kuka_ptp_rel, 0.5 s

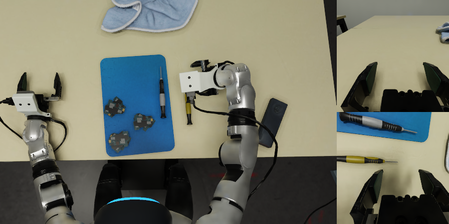R joints -75 -39 29 59 -15 -19 75, 395 -152 71, 26 40 -88, 93 15 34, 62. L joints -31 27 18 39 -15 -11 -21, 409 284 33, 100 0 -9, 0 -100 1, 82. Camera 154 -1 855, 18 -9 -98, -2 -100 9

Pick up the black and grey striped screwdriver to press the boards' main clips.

R: PTP_REL {A1 -4.52, A2 3.33, A3 6.67, A4 -0.26, A5 -7.14, A6 -10.78, A7 0.31}
R: GRIP(53.2)
